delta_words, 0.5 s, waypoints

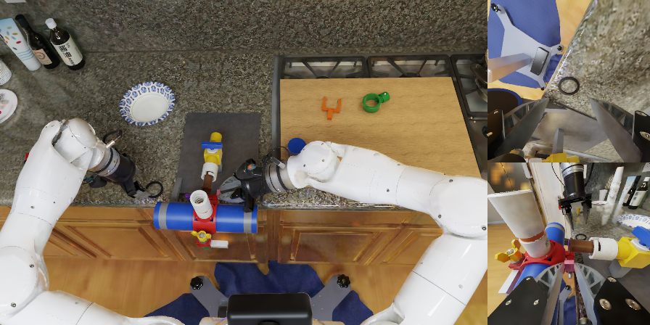R -119 914 419, -86 50 2, 5 6 100, 15. L -356 966 480, 23 97 12, -46 -1 89, 72. Camera 1031, -6 87 49, 100 7 0

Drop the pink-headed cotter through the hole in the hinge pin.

R down 5 tipaway 0 open 13 L right 0 tipaway 0 open 1
